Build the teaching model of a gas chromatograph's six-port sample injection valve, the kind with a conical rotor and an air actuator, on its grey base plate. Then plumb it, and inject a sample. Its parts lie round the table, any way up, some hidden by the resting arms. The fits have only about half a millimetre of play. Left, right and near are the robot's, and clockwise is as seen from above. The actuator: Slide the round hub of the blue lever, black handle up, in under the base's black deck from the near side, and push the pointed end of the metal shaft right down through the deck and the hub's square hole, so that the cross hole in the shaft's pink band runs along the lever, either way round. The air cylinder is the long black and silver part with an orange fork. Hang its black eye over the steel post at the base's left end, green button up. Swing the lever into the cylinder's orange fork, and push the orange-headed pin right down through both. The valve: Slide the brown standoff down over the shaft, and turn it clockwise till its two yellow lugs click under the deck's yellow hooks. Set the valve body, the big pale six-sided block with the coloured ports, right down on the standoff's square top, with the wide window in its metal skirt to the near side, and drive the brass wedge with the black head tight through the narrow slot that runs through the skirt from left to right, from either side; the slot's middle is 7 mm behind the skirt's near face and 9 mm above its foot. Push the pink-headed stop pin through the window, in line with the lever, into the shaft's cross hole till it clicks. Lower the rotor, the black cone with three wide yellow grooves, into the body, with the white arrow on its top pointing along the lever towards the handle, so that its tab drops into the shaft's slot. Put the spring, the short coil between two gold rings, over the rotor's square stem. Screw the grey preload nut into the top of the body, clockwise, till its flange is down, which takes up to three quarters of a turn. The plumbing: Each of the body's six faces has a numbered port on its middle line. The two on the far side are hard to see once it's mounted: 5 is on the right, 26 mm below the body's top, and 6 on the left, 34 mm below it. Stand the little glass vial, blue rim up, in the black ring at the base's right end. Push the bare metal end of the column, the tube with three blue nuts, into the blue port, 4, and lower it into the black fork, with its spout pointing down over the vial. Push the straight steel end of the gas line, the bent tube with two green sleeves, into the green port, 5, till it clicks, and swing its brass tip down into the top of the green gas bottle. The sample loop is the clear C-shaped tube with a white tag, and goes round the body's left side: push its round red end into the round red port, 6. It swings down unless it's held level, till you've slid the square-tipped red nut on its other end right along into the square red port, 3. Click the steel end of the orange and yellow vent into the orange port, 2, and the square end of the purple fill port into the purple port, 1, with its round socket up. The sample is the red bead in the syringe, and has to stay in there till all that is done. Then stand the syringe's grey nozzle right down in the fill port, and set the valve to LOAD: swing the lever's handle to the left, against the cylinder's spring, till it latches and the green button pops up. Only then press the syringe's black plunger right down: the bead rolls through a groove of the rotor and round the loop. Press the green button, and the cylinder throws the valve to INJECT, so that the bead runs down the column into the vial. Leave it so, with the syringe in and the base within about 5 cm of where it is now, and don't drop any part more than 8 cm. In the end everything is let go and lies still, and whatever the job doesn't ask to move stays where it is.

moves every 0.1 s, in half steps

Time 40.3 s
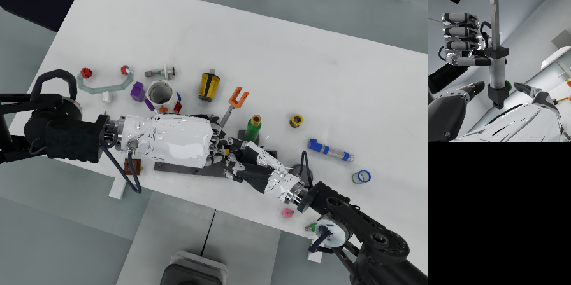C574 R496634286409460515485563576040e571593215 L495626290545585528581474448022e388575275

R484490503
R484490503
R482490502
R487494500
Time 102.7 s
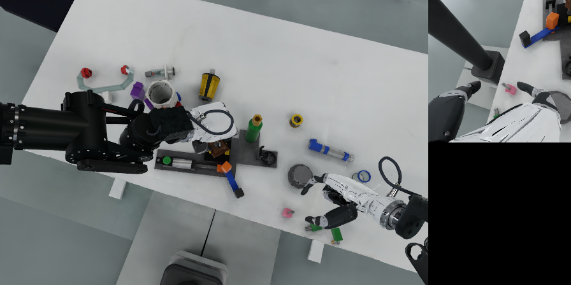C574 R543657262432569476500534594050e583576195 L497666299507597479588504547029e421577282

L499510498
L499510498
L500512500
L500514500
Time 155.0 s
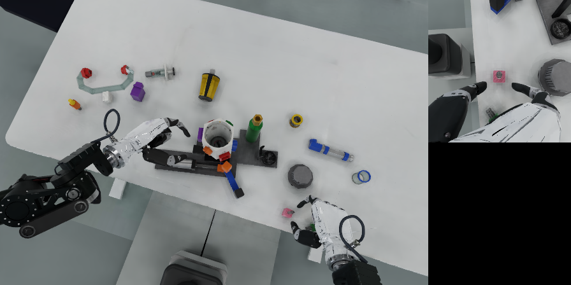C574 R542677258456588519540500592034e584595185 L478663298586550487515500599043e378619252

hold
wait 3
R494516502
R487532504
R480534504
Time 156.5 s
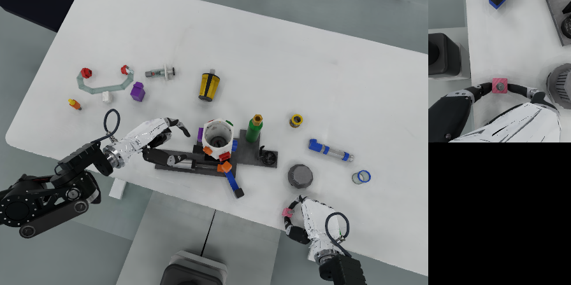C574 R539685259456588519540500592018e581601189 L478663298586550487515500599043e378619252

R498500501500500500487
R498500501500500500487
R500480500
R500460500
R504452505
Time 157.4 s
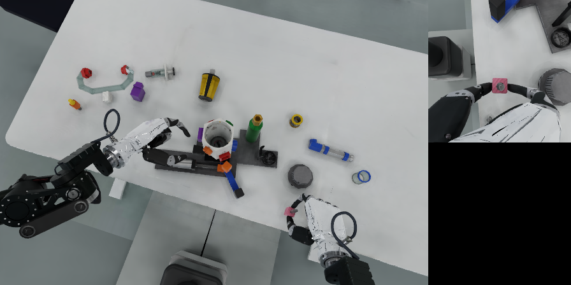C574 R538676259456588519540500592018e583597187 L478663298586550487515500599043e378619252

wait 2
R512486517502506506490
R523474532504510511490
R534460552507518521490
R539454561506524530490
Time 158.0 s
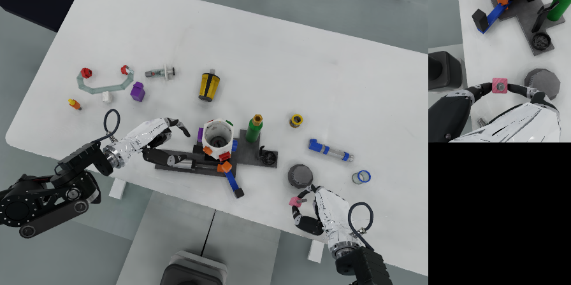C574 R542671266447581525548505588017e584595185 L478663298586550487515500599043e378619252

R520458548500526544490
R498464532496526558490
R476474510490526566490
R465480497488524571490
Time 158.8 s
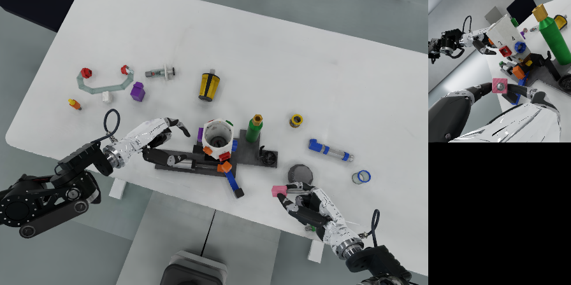C574 R529657269411507546538566564017e582602177 L478663298586550487515500599043e378619252

R468478485489526575490
R472478486487528576490
R483482487487530576490
R490482489489530573490
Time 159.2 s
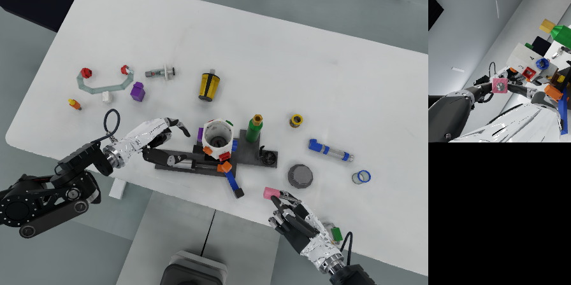C574 R524652267431466564507584553017e579609171 L478663298586550487515500599043e378619252

R503490491486534572490
R513492494488536571490
R518500492487534570490
R525506492487536570490
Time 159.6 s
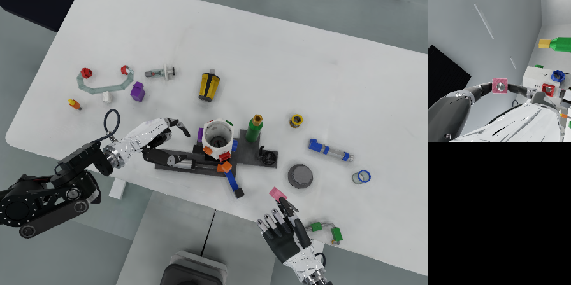C574 R527649266468447579478585548017e574615166 L478663298586550487515500599043e378619252

R530514490487538570490
R534522489487542570490
R540534487487542568490
R543540484487544570490
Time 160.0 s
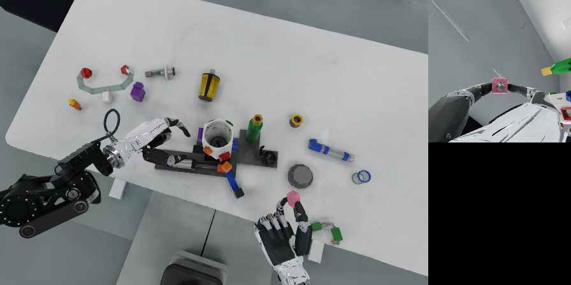C574 R536654264526454585450569553017e565623159 L478663298586550487515500599043e378619252

R540548482489544569490
R534552482489544569490
R532558481491546568490
R528562478493546568490
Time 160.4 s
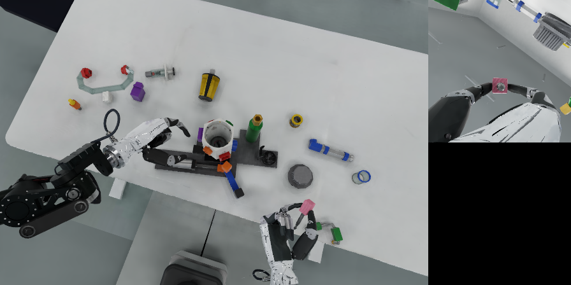C574 R545665260569484571441545567017e553630155 L478663298586550487515500599043e378619252

R516564486495544569490
R506560494497542568490
R492548509504536564490
R481536519509532558490
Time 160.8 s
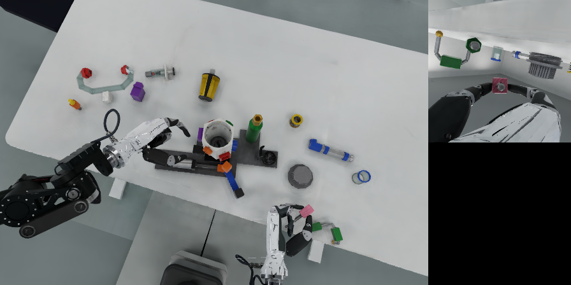C574 R547676260585522548448518583017e541636156 L478663298586550487515500599043e378619252

R481532519509522546490e461520528
R482532516506516532490e480512528
R493530511503508514490
R494528506
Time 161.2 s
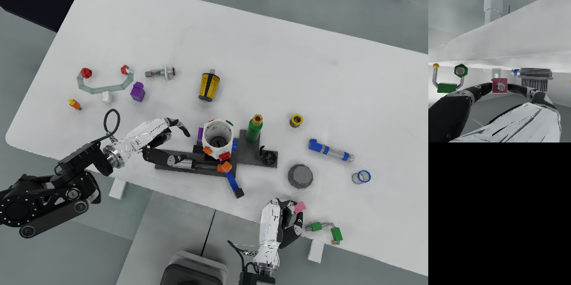C574 R544683262584537541454505589017e535638160 L478663298586550487515500599043e378619252

R499526503
R501518504
R499508504e513500513
Re514500510
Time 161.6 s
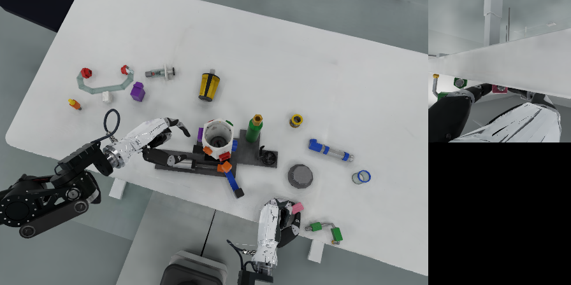C574 R544686262583537541455505589017e535639162 L478663298586550487515500599043e378619252

hold
hold
hold
R501500502500498500514
R500500500500498500511
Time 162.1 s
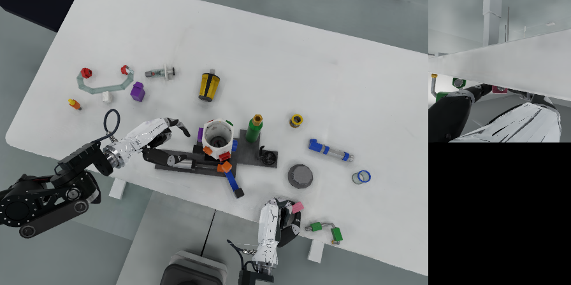C574 R544686262583537541454505589018e536639162 L478663298586550487515500599043e378619252

R500500500500500500508
hold
hold
hold
R496498499500500500526
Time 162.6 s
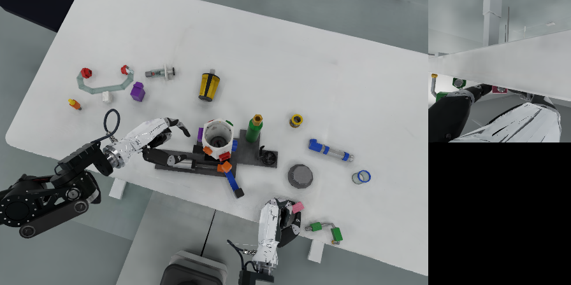C574 R544686262583537541454505589018e536639162 L478663298586550487515500599043e378619252

R492496496500500500526
R495498497500500500515
R497500497500500500505
R490484495
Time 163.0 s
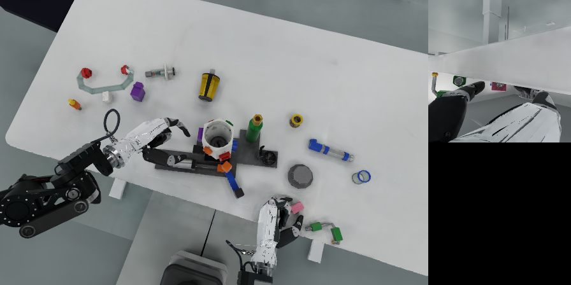C574 R543685262583537541454505589039e536639162 L478663298586550487515500599043e378619252

R482468489
R479460486e520494489
R479460486e523494492
R490474495
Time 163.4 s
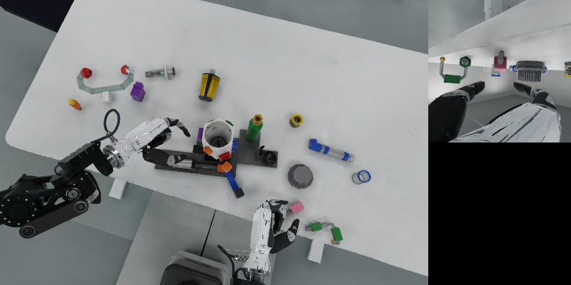C574 R539678260583537541454505589039e538638160 L478663298586550487515500599043e378619252

R498490501
hold
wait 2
R513484508503496489500
R523470518506492479500
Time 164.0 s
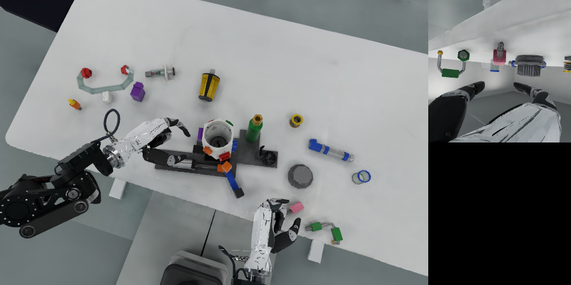C574 R540676261584532543452506588039e540637161 L478663298586550487515500599044e378619252

R535452530510488465500
R545438540513486456500
R543426547513480443500
R534416552514474434500
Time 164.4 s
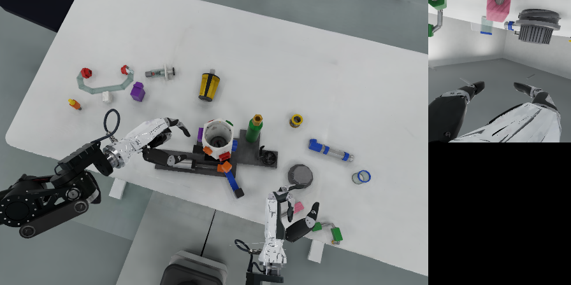C574 R546664268584504554446514583039e549635165 L478663298586550487515500599044e378619252

R516412554516472427492
R502412552515470423492
R489424544513472426500
R485434537511472427500e546468529
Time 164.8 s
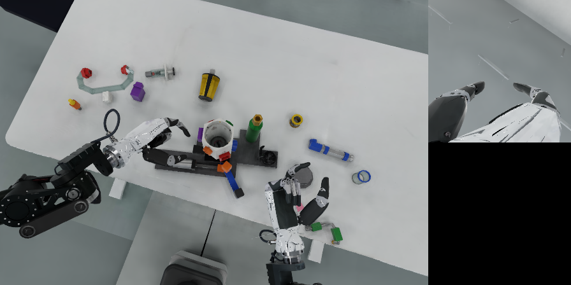C574 R545646278555453569443539572038e562628174 L478663298586550487515500599044e378619252

R476446529511474425500e540468525
R477454525512476422500
R471464520512476422500
R472470516513476420500
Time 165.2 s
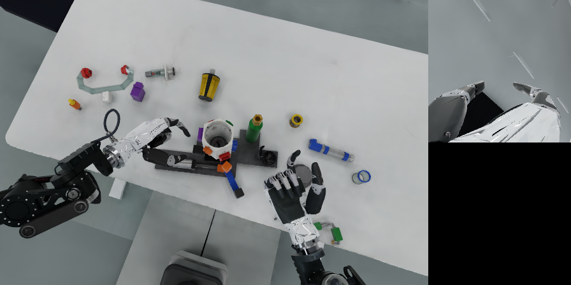C574 R539638282514430570456559568038e569622179 L478663298586550487515500599044e378619252

R473484509512478422500
R479492507513482424500
R479502501515480423500
R482508497517480423500
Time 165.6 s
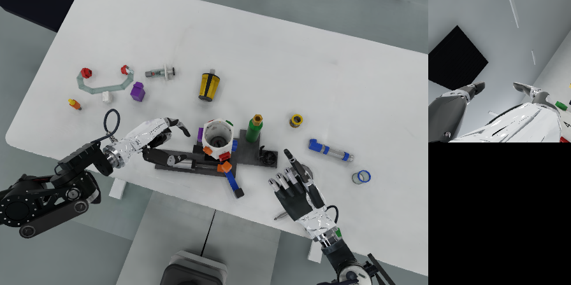C574 R531637282455433559487570570038e576614184 L478663298586550487515500599044e378619252

R490518495518480422500
R493524492518480422500
R503532489520478422500
R506536485521476423500
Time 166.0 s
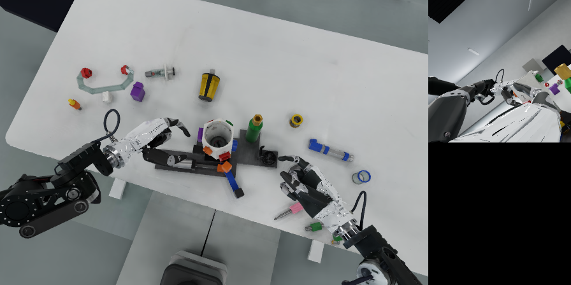C574 R529642280419459542509561578038e579608186 L478663298586550487515500599044e378619252

R515540487522478425500
R518542484522476427500
R527548480522472427500
R532552477522468427500
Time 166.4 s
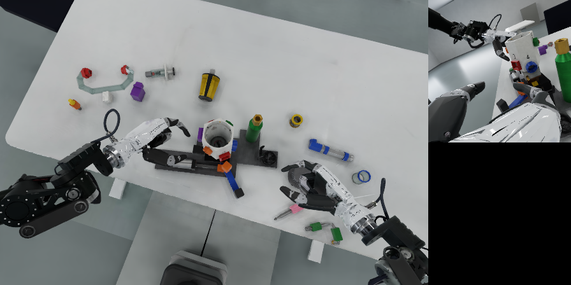C574 R531652275402504520520539590038e581602188 L478663298586550487515500599044e378619252

R539552477523466429500
R541552478523464429500
R546552479522462432500
R549552477522458434500
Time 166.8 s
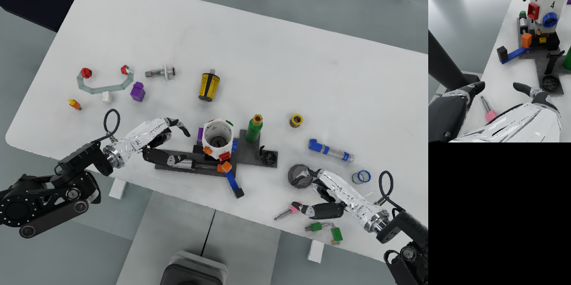C574 R540666268418558496504513599038e582596191 L478663298586550487515500599044e378619252

R546548480520458439500
R541544484518458446500
R528536491516460454500
R517532494515464463500
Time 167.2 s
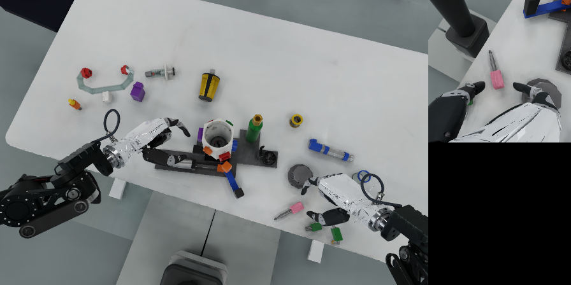C574 R548676264449585484477504597038e582593194 L478663298586550487515500599044e378619252

R508524499512472473500
R506520500508478480500
R503510501505488490500
hold
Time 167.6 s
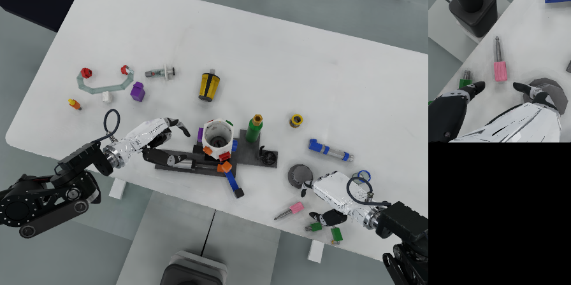C574 R550679264462591483465503594038e581593196 L478663298586550487515500599044e378619252

hold
hold
R492516501
R484530497
R482538491
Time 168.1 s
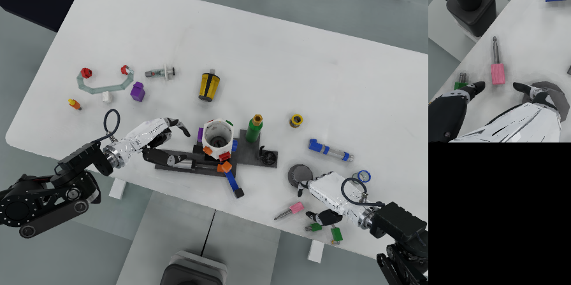C574 R548681264462591484465502594038e581595197 L478663298586550487515500599044e378619252

R487534492
R492520494
R496508495
R499506498500500500486
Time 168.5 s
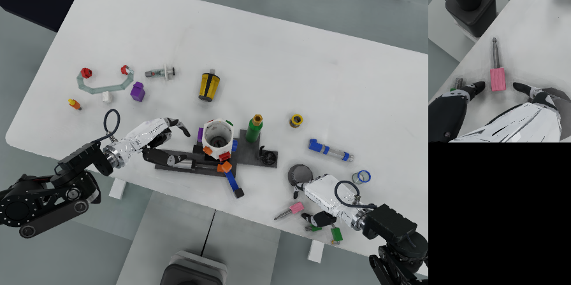C574 R547685264462591483465502593034e580597198 L478663298586550487515500599044e378619252

R497508497500500500486
R497508497500500500475
R499504496498500501481
R499504496498500501487
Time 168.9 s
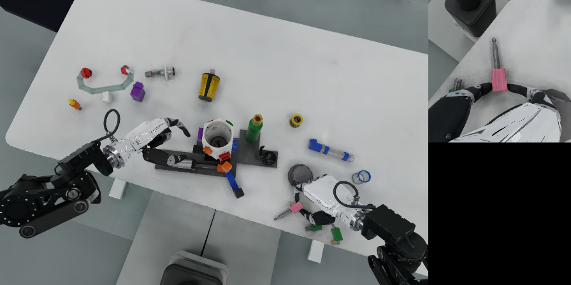C574 R546686263462591483464502593018e580598198 L478663298586550487515500599044e378619252

R501504496500500500487
R499502498500500500487
R499484498
R501464497
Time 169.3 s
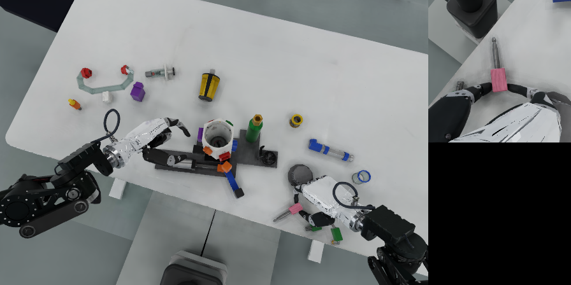C574 R546685262462591482464503593018e580597197 L478663298586550487515500599044e378619252

R505452503
R506454504
R504472507
R504488507
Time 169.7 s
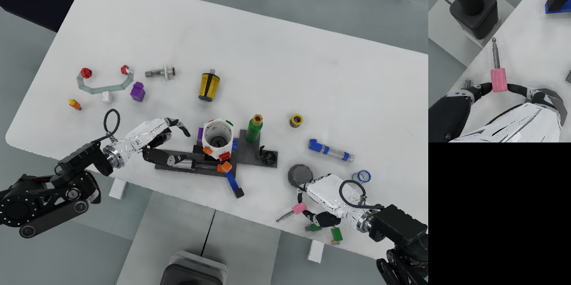C574 R546678262462591483464503593018e582592195 L478663298586550487515500599044e378619252

R501496504
R501496504
R501496504
R501496504
R501496504
hold
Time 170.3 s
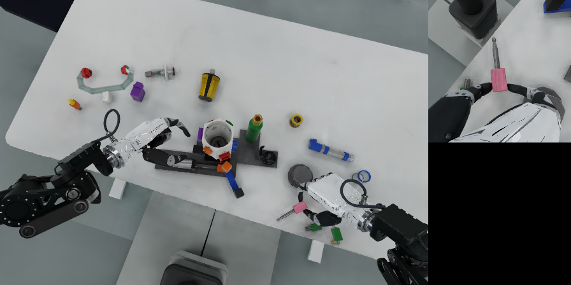C574 R546678263462591483464503593018e582592195 L478663298586550487515500599044e378619252

hold
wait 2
R488490502491516503490
R476480504482530508490
R460466505471544514490
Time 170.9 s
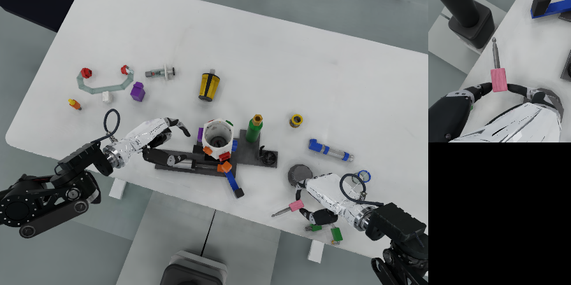C574 R543675264455587481480511597018e582591195 L478663298586550487515500599044e378619252

R452460508463558516490
R442462509460564520490
R439468508458566520490
R435478507456566521490
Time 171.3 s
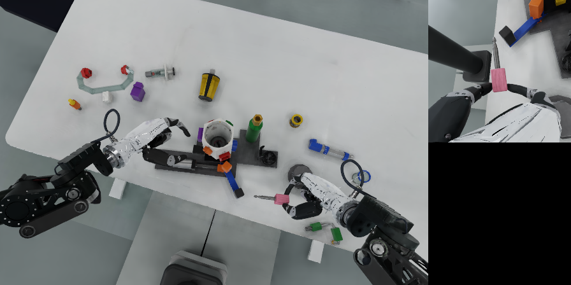C574 R534668266436575484520537591018e582590196 L478663298586550487515500599044e378619252

R434484509456566521490
R432494510456566521490
R430498511458566520490e461432591
R444496523463564515490
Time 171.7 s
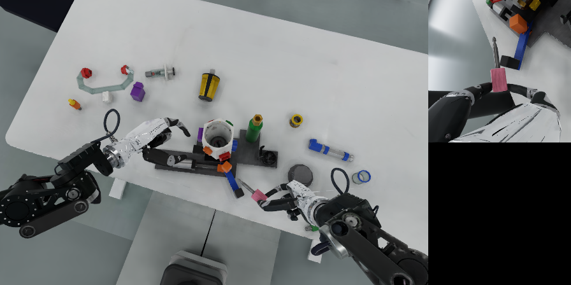C574 R520667267419559502553571547018e576585210 L478663298586550487515500599044e378619252

R442502523465560516490
R449516513467550515490
R457516510474538511490
R467512521485520505490
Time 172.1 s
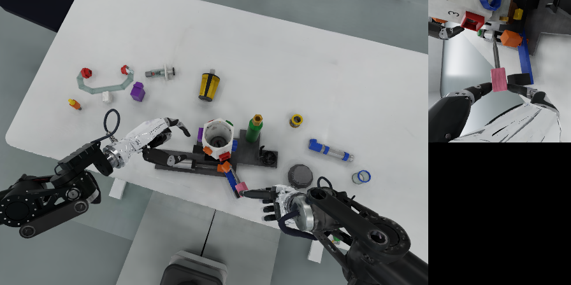C574 R511669271417553519555583512018e569584220 L478663298586550487515500599044e378619252

R473506532494506502490
R482502523
R493502504
R499504498
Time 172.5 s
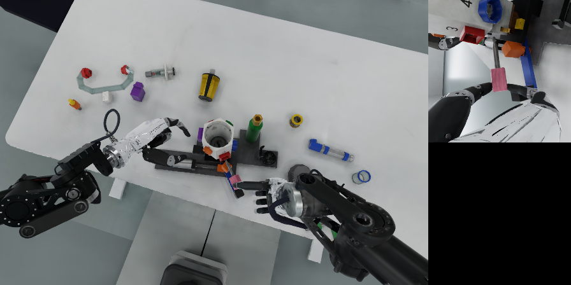C574 R508669275417552520555583510018e565584223 L478663298586550487515500599044e378619252

hold
hold
R499502496
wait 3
R496500501
R493498504
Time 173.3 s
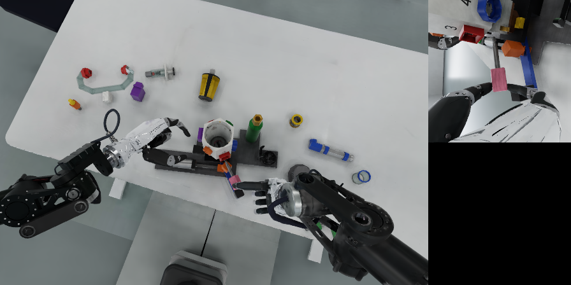C574 R507670274417552520555583509018e564583224 L478663298586550487515500599044e378619252

R494498508
R496500508e484478514
R498500507e482472516
R498494513
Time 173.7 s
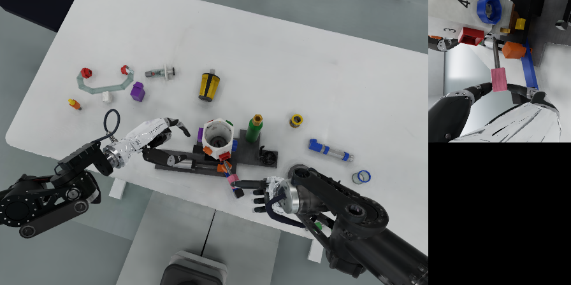C574 R507670275417552519555583509018e562581226 L478663298586550487515500599044e378619252

R497496511
R498500507
R496500508e481480513
R497500509e476474516
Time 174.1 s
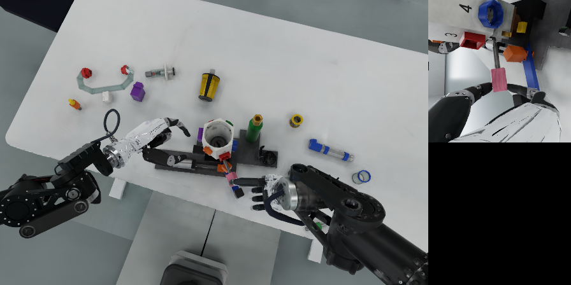C574 R506670276417552519554584509018e559579228 L478663298586550487515500599044e378619252

R497498516
R496498518
R499500509
R499498503e491490505
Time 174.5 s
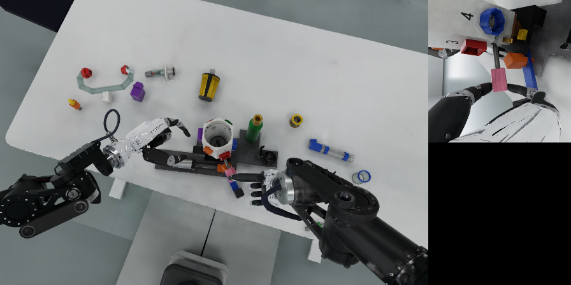C574 R505670279417552520555583509018e557577229 L478663298586550487515500599044e378619252

Re493490504
hold
hold
hold
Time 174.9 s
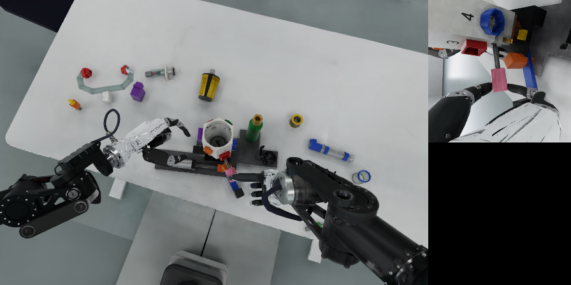C574 R505669279417553520555583510018e556576230 L478663298586550487515500599044e378619252

hold
hold
R499500504500498500490
R498500507
R498500507
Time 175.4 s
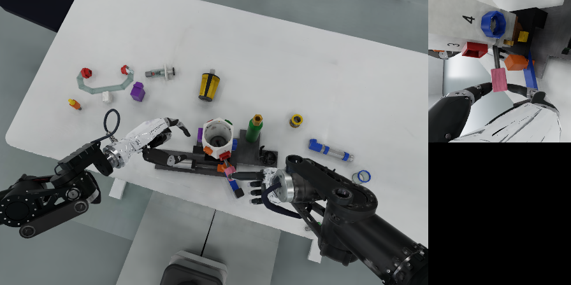C574 R505669280417553519555583510018e555576230 L478663298586550487515500599044e378619252

R497500505e478486511
R497500505e475482513
R499498511
R497500511
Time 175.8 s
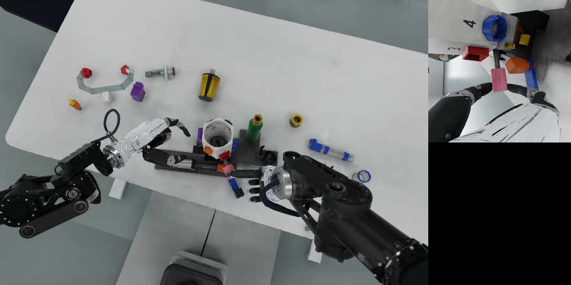C574 R504669281417552519555583510018e552574232 L478663298586550487515500599044e378619252

R497502511
R497502509
R495502510e478496509
R497502509e478492509
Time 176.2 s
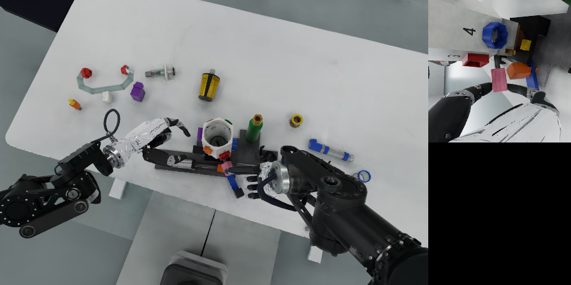C574 R503669283417552519554583510018e549574233 L478663298586550487515500599044e378619252

R499500509
R500500506
R500500506
R501500508
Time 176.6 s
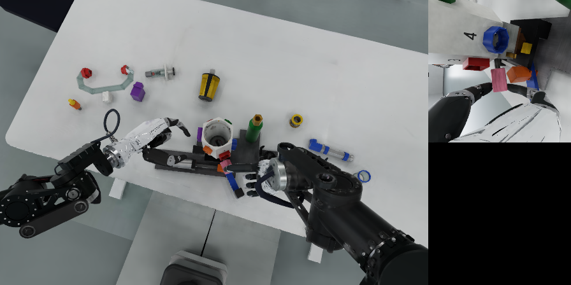C574 R503669284417552519555583510018e547574234 L478663298586550487515500599044e378619252

R501500508
R501500508
R501500508e485496505
R499500511e483496506
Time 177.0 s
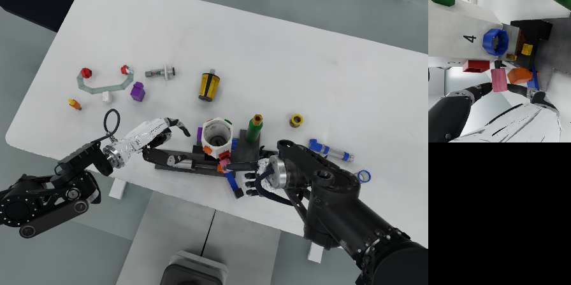C574 R502669284417552518554583509018e546574234 L478663298586550487515500599044e378619252

R500500500500500500490
R500500500
hold
hold
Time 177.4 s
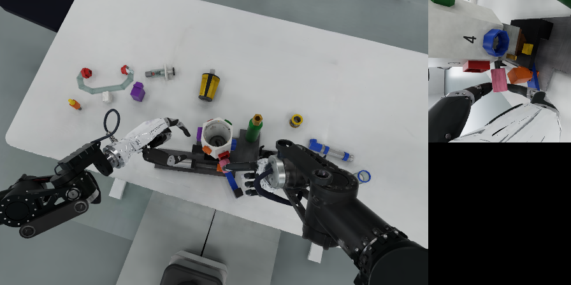C574 R502670284417552518554584509018e545573235 L478663298586550487515500599044e378619252

hold
R503500501500500500514
R503500501500500500511
R501500502500500500508
hold
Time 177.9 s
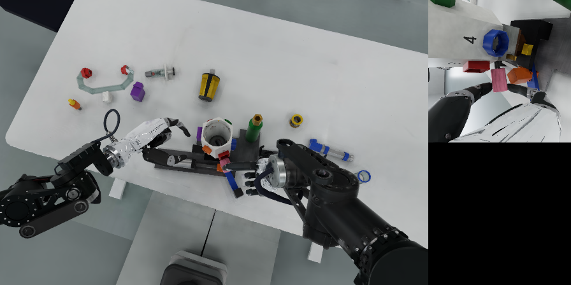C574 R502669284417552518554584509018e545573235 L478663298586550487515500599044e378619252

hold
hold
R502500499500500500515
R504498499500500500515
